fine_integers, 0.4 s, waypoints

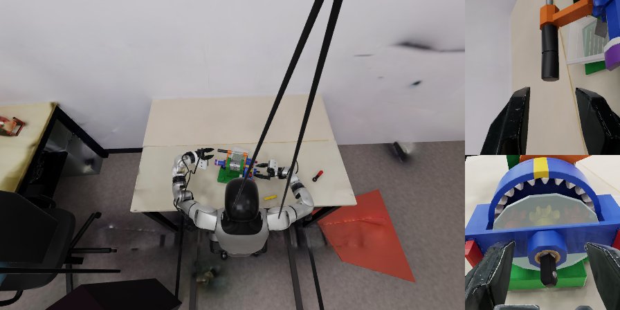R 297 -88 100, 15 96 -23, 99 -17 -4, 53. L 367 151 172, 49 -80 -35, -49 8 -87, 33. Camera -179 24 1119, 49 2 -87, 1 -100 -1
29740,-8829,9981,-15299,-12524,-11625,5309,36713,15107,17171,-11265,22419,-17315,3257

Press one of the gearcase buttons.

29065,-14085,10751,-15703,-12935,-11797,5304,36706,15101,17175,-11248,22436,-17313,3172
